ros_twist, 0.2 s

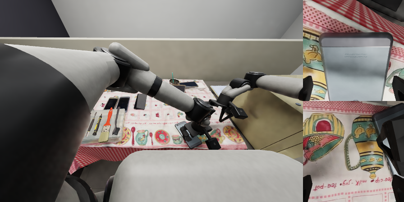R 353 -262 93, -34 23 -91, 1 97 25, 89. L 295 -152 28, 1 -2 -100, -38 93 -2, 89. Base. Camera 63 61 508, 71 0 -70, 0 -100 0

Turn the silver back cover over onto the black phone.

right_twist: {linear: {x: 0.000, y: 0.000, z: 0.000}, angular: {x: 0.00, y: 0.00, z: 0.00}}
right_gripper: {position: 0.090}
left_twist: {linear: {x: -0.001, y: 0.057, z: 0.152}, angular: {x: -0.01, y: 0.02, z: -0.04}}
left_gripper: {position: 0.090}
cmd_vel: {linear: {x: 0.000, y: 0.000}, angular: {z: 0.00}}
